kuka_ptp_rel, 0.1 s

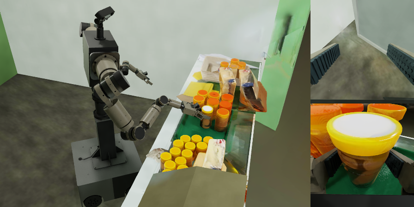R joints 124 -74 50 94 -21 -65 -123, 610 -462 94, 89 -17 -43, -18 -98 0, 61. L joints -81 -90 107 -99 24 43 -27, 514 445 -160, 70 3 -71, 2 -100 -2, 76. Base. Head -41 43. Camera -184 -1859 1256, 25 79 -56, 95 -31 0

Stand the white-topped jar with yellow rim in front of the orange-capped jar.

R: PTP_REL {A1 -0.10, A2 -0.01, A3 -0.01, A4 -0.15, A5 -0.11, A6 0.17, A7 0.11}
R: GRIP(19.2)
